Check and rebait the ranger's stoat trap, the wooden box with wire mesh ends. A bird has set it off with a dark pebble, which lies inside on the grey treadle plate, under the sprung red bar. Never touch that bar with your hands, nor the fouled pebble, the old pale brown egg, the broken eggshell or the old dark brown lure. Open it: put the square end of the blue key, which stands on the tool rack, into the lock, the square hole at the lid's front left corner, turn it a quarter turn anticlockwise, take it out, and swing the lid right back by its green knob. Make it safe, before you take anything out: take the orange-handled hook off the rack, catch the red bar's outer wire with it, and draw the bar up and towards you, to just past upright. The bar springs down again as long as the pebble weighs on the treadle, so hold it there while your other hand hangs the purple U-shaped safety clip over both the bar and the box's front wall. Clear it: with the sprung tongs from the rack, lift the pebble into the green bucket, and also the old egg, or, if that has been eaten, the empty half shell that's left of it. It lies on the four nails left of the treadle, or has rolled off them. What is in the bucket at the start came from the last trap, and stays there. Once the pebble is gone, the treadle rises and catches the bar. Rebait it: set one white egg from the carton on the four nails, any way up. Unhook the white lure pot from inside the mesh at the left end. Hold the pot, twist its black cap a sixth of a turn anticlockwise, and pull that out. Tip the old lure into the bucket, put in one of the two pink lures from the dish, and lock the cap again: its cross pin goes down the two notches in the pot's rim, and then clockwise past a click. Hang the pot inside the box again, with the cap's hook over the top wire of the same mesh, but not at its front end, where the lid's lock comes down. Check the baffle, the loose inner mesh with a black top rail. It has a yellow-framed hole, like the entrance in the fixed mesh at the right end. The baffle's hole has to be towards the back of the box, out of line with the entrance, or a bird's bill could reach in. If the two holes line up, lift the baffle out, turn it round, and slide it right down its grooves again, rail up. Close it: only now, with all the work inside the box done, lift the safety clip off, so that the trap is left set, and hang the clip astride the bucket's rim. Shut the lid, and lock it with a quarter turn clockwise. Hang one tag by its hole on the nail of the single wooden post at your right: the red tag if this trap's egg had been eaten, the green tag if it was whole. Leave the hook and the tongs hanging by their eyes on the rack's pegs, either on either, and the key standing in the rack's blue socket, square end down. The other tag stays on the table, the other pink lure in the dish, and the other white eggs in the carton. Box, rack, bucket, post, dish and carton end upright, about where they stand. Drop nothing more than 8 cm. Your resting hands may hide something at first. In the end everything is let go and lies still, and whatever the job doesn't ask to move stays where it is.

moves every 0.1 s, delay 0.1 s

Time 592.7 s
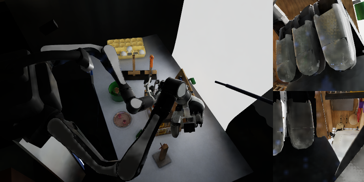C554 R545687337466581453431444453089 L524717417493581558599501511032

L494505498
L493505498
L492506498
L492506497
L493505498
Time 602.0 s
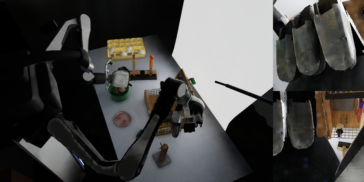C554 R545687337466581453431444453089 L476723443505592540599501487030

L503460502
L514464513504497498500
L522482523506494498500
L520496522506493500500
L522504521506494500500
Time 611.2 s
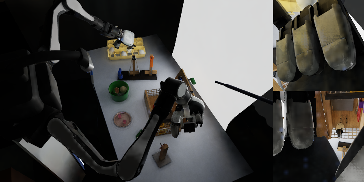C554 R545687337466581453431444453089 L473737520483596480598520510055

hold
hold
L501502499
L501502499
hold
L500501499
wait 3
L500508499
L500516499
L500514498
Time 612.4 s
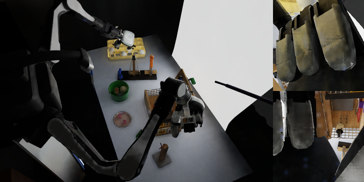C554 R545687337466581453431444453089 L473738520483597481598519509055

L500514498
L501512500
L500513501
L500509499
L500508499
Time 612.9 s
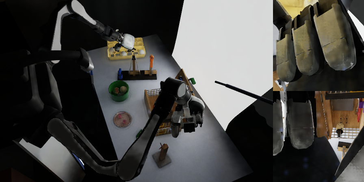C554 R545687337466581453431444453089 L473744520482596480598520509055

L500507500
L500507500
L500508500
L500508500
L500507500
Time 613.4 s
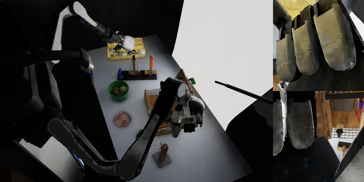C554 R545687337466581453431444453089 L473747519482596480598520509055

L500504500
hold
L500500501500501500463
L500500501500501500463
L500500500500500500473
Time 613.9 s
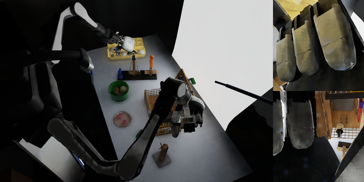C554 R545687337466581453431444453089 L474748519482597481598519507037

L499501499500499501486
L499501499499499501486
L499500500500499500486
hold
hold
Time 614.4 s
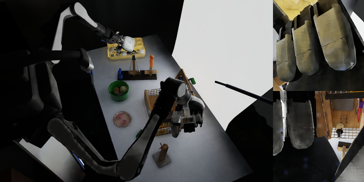C554 R545687337466581453431444453089 L474748520482596480598519508037

hold
hold
L500485499
L500469499
L507453495498499495490
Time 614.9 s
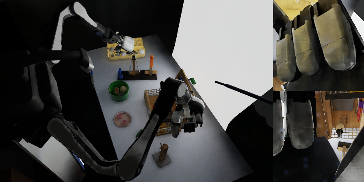C554 R545687337466581453431444453089 L473746519481596481597521508037

L513443494498499490490
L522446485496499486490
L529453477494500483490
L533459470491500481490
L533461468490501482490
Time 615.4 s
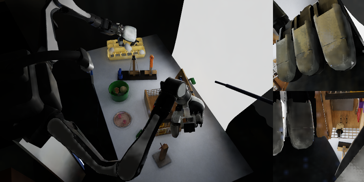C554 R545687337466581453431444453089 L482724512499597474600503507037

L529468470491502485490
L525475473492502488490
L522481473493502490490
L522486469493503492490
L521491467494504494490
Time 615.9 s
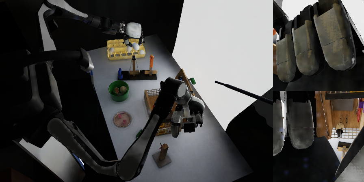C554 R545687337466581453431444453089 L496711496520590461598481504036

L521494466494505495490
L514497475496504497490
L513501474497504499490
L514503470498505500490
L517503463497507500490
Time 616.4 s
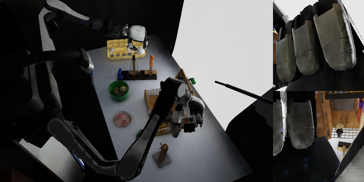C554 R545687337466581453431444453089 L502710486520587456597477500036

L518504459497508501490
L518505460498508501490
L517505460498507502490
L517506460500508502490
L518505459501508502490
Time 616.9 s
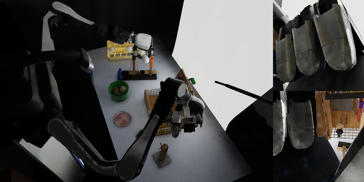C554 R545687337466581453431444453089 L510712469513587452597479489036

L517505459501508503490
L517505458501509503490
L518505459503510503490
L518505461504510503490
L518504462505509504490
